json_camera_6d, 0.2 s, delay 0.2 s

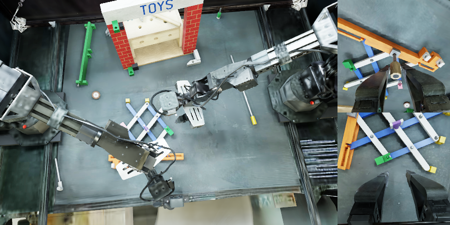R 22 13 782, -47 42 78, -30 -90 31, 29. L -75 135 735, -4 19 98, -86 50 -14, 17. Camera 818, -1 -32 -95
{"right": {"position": [0.022, 0.013, 0.782], "rotation": [-0.830, 0.088, -0.550, -0.298, -0.905, 0.305], "gripper": 0.029}, "left": {"position": [-0.075, 0.135, 0.735], "rotation": [0.516, 0.845, -0.143, -0.855, 0.500, -0.137], "gripper": 0.017}}

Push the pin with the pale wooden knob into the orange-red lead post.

{"right": {"position": [0.022, 0.013, 0.782], "rotation": [-0.830, 0.088, -0.550, -0.298, -0.905, 0.305], "gripper": 0.029}, "left": {"position": [-0.075, 0.135, 0.740], "rotation": [0.519, 0.843, -0.138, -0.853, 0.503, -0.137], "gripper": 0.004}}
